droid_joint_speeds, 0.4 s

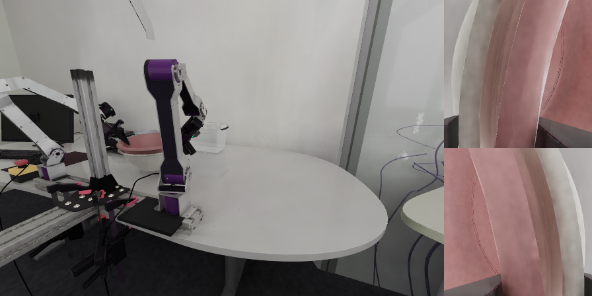R joints 14 82 48 -33 -43 31, 248 -104 136, 7 72 -69, -9 -68 -73, 34. L joints -12 64 34 -30 38 -43, 217 135 135, 27 -68 -68, 26 -63 73, 32. Camera -372 -583 348, 90 36 -27, 37 -93 0

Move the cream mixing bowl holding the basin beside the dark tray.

[-0.11, 0.34, 0.43, -0.18, -0.04, -0.14, 0.69, 0.07, 0.43, 0.36, 0.02, 0.03, 0.07, 0.72]
